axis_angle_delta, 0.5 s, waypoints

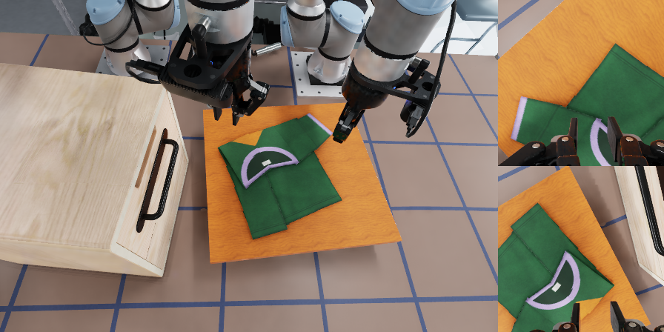R 506 4 351, -5 3 -100, -35 -94 -2, 31. L 482 246 278, -1 7 -100, 84 -54 -5, 31. Camera 809 14 713, -48 6 -87, 2 100 6

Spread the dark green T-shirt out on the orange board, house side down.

right position: 0.2 4.3 -14.8; rotation: 0.07 0.15 -0.99 27.2; gripper: 3.1
left position: -3.7 -2.2 -8.5; rotation: 0.08 -0.04 1.00 57.3; gripper: 3.1
